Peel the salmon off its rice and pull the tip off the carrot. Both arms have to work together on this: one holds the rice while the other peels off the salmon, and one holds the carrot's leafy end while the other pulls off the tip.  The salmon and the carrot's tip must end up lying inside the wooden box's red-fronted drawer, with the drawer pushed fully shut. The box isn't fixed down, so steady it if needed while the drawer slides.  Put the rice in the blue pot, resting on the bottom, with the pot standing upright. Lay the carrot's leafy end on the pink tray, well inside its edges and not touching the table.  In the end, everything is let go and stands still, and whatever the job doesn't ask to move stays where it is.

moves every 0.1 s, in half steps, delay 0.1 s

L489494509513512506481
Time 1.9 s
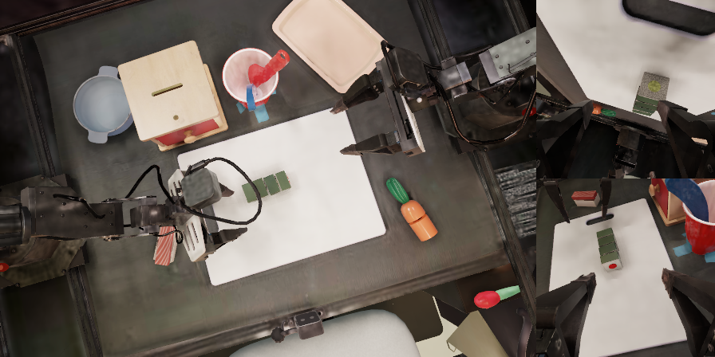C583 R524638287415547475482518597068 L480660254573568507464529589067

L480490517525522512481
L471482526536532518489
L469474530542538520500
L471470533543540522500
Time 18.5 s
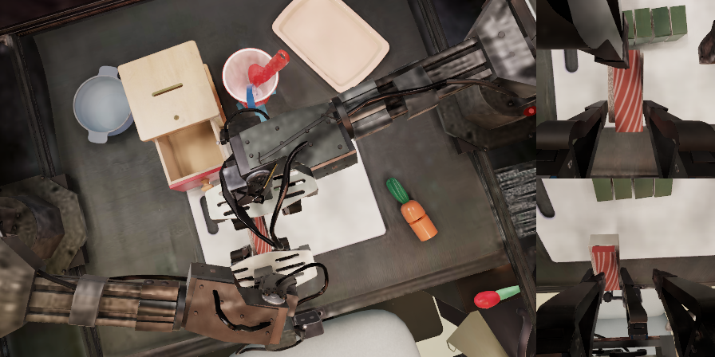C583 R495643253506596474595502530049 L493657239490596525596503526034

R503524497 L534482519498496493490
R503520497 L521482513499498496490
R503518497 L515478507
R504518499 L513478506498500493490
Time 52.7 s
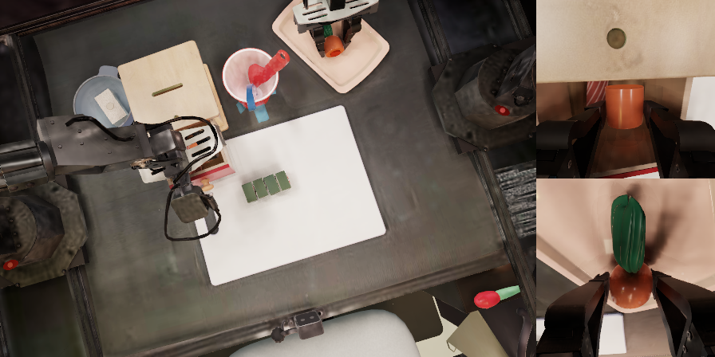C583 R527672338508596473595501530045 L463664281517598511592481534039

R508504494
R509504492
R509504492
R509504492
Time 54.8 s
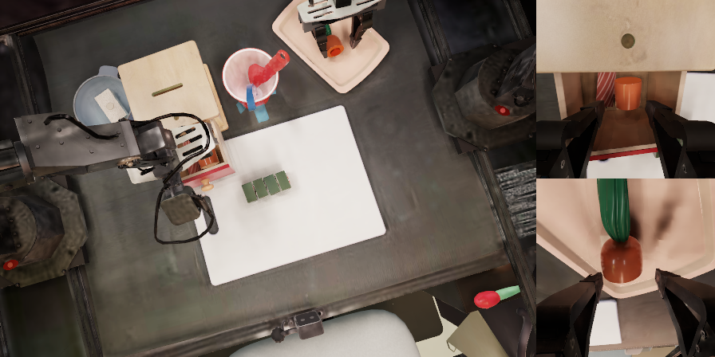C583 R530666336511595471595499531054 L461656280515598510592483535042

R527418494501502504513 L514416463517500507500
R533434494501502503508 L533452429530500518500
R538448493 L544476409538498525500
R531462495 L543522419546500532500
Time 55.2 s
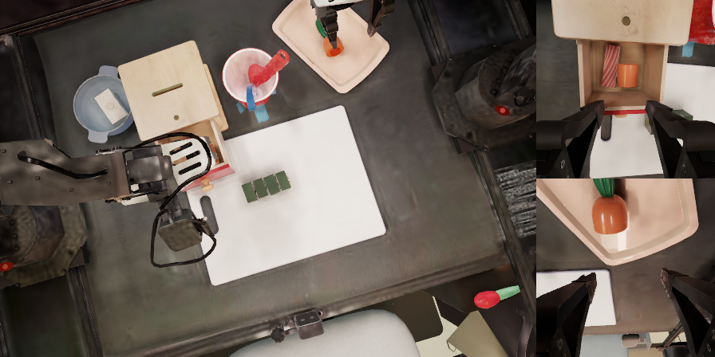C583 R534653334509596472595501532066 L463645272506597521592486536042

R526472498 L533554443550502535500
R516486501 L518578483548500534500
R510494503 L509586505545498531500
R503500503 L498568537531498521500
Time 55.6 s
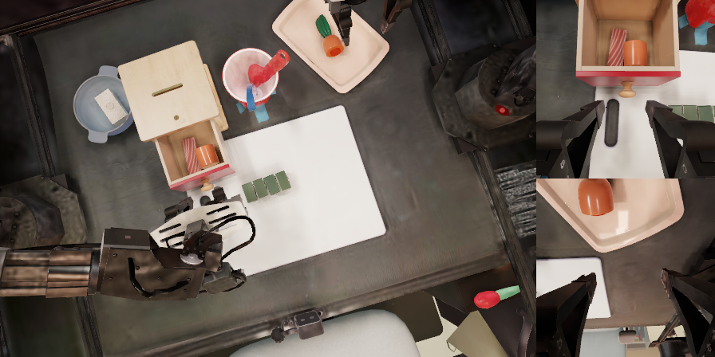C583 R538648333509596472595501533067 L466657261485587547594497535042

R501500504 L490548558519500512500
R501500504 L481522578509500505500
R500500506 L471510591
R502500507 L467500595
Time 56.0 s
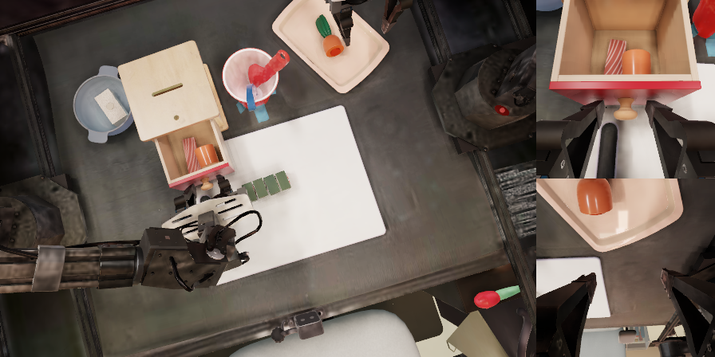C583 R539648333509596472595500532067 L464666270479580556594501535042

R500500506 L467492595
R501500504 L470490585
R501500504 L475490576
R500500506 L480490561
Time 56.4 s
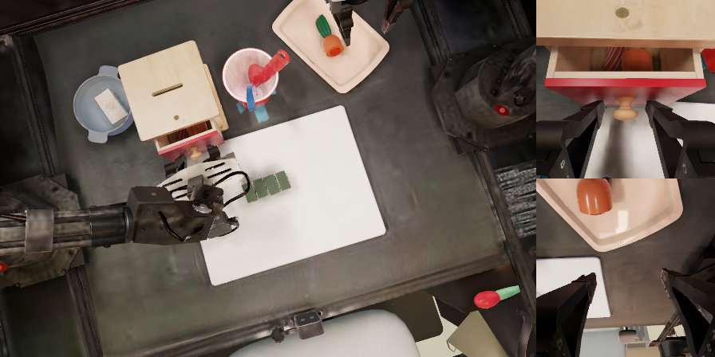C583 R539648333509596472595500532067 L459667284478580556593501536042

R500500506 L484490549
R501500504 L490490530
R501500504 L494490517
R500500506 L499490510
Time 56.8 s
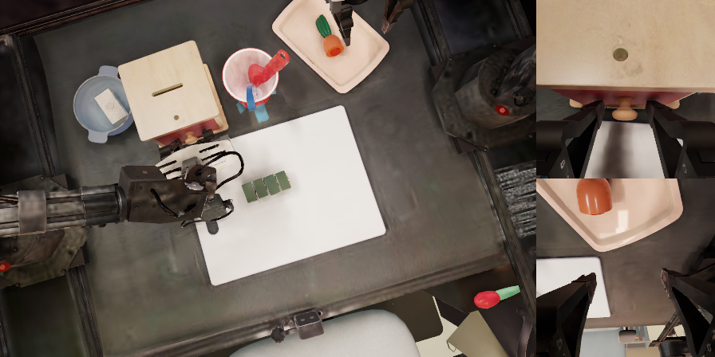C583 R539648333509596472595500532067 L457667290478580556593501536042

R500500506 L497490510
R500500506 L498492508
R501500504 L498494508
R500500506 L498494508
R501500504 L498494508
R500500506 L498494508
R501500504 L498494506
R500500506 L498494506
R501500504 L498496506
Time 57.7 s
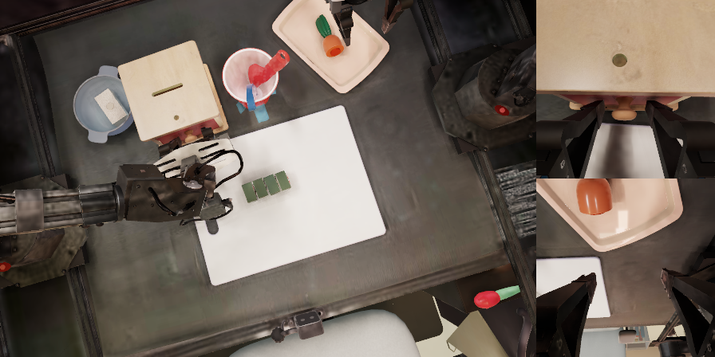C583 R539648333509596472595500532067 L457666291478580556594500535042

R500500506 L499496504
R501500504 L499496504
R501500504 L499496504
R501500504 L499496504
R500500506 L499496504
R501500504 L499496504
R501500504 L499496504
R501500504 L499496504
R501500504 L499496504
R499502504 L506490483
R499502504 L515482461
L514466431501500498526
L514450406501502496526
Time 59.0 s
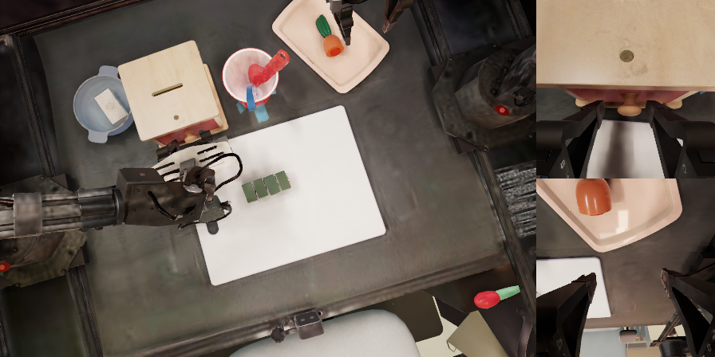C583 R539648333509596472595500532067 L456665288476579556593502536047

L498444409501502496515
L485444424
L477454440
L472462451
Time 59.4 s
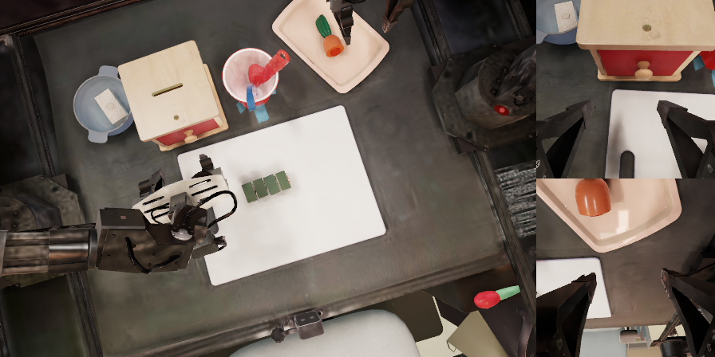C583 R539648334509596472595500531067 L455656274478579557594501535067

L477474461
L483480469
L492490480
L497496489
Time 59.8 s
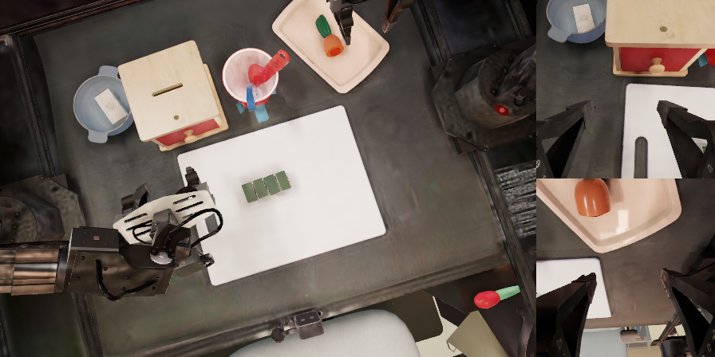C583 R539648334509596472595500531067 L451651268478580557594501535067

L498500493
L500500494
L500500494
L500502494
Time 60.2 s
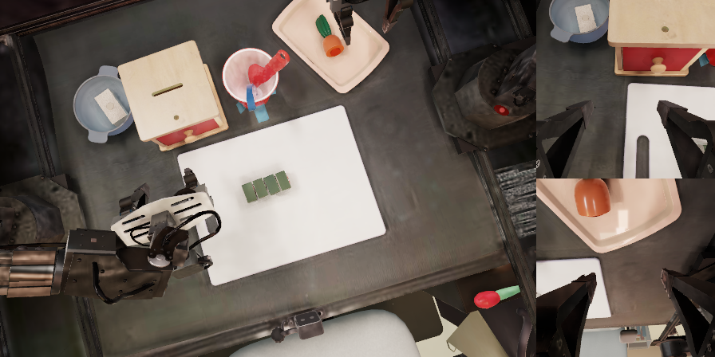C583 R539648334509595472595500531067 L451651268478580557594501535067

L500502494
L500502494
L502500494
L502500494
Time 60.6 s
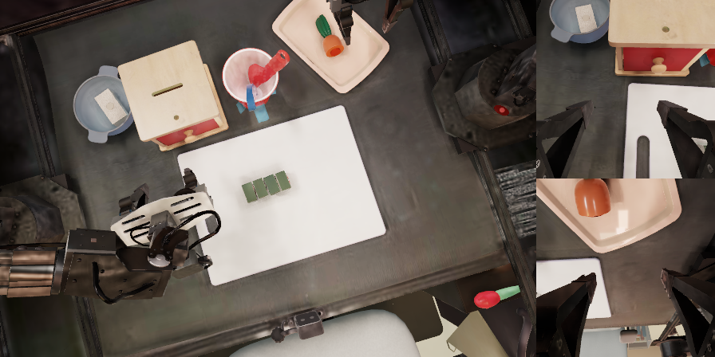C583 R539648334509596472595500531067 L451651268478580557594501535067

L502500494
L502500494
L502500494
L502500494
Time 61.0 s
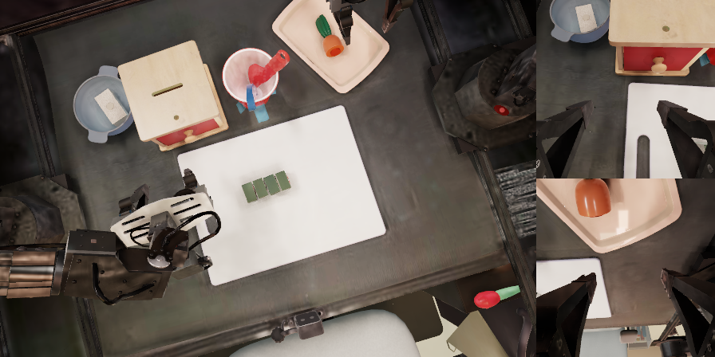C583 R539648334509596472595500531067 L451651268478580557594501535067

L501500496
L501500496
L501500496
L501500496
L501500496
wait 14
done
